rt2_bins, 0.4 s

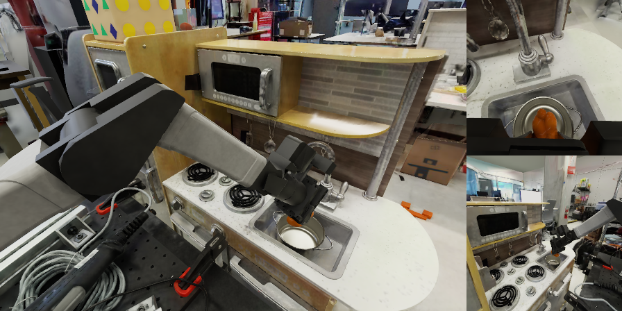R 604 -163 128, 69 -19 -70, -26 -96 0, 37. Camera 202 -311 575, 62 57 -54, 66 -75 -4

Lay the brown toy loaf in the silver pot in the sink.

0 143 123 95 127 125 127 147
